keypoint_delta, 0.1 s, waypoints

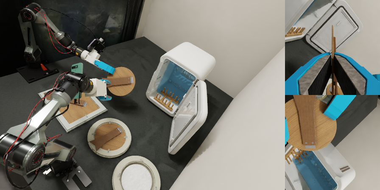R -9 639 624, 39 66 64, -25 -59 77, 58. L 2 642 792, 90 0 -44, -31 -71 -63, 3. Camera 863, 19 69 70, 96 -27 0

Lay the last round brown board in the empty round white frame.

R501499499500504497499498504 L501501501504506506500500500
